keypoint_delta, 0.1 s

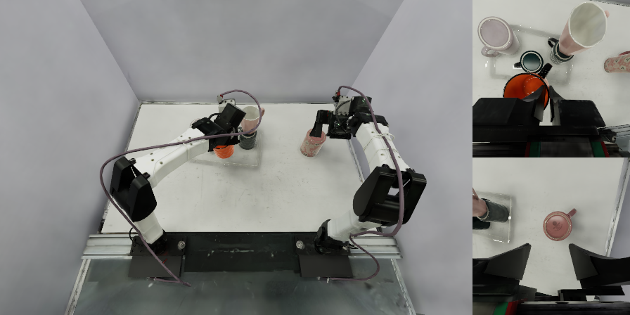R 354 676 515, -19 75 63, 98 19 7, 84. L -22 656 482, 10 71 70, 99 -13 -1, 7. Camera 858, 0 86 51, 100 0 0

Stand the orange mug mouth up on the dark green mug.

R497517508517521491520500491 L505506502468507499482500498
